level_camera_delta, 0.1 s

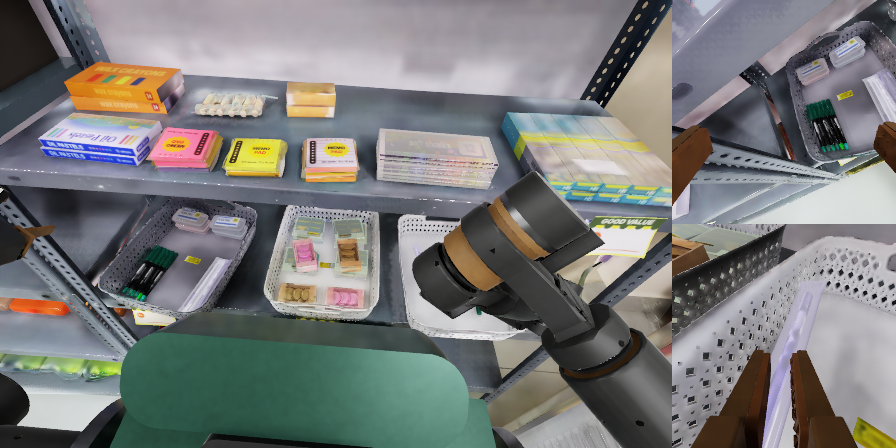R 237 618 455, -40 49 78, 88 -3 48, 9. L -449 353 341, 6 61 79, 82 42 -39, 72. Camera 697, 3 72 69, 100 -4 0

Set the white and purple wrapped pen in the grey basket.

R471488500506492496491 L502498500500500500500
